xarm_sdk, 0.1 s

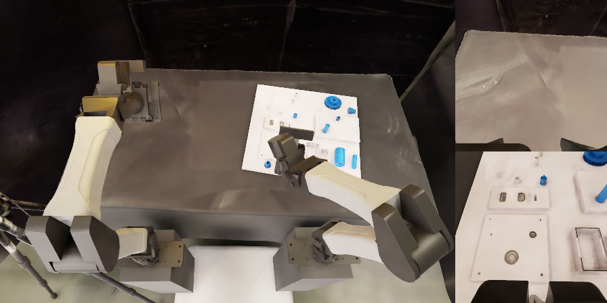R 259 -167 31, 69 -14 -71, -20 -98 0, 0. L 333 248 212, 72 0 -69, 0 -100 0, 73. Camera -145 14 821, 51 0 -86, -1 -100 -1
right.set_servo_cartesian([259.0, -166.6, 31.0, -179.8, -45.0, -11.9])
right.set_gripper_position(0)
left.set_servo_cartesian([333.4, 247.8, 212.4, 179.8, -46.2, 0.3])
left.set_gripper_position(840)

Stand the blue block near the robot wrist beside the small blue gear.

right.set_servo_cartesian([270.7, -184.2, 54.5, -180.0, -44.9, -11.7])
right.set_gripper_position(459)
left.set_servo_cartesian([333.4, 247.8, 212.3, 179.8, -46.1, 0.3])
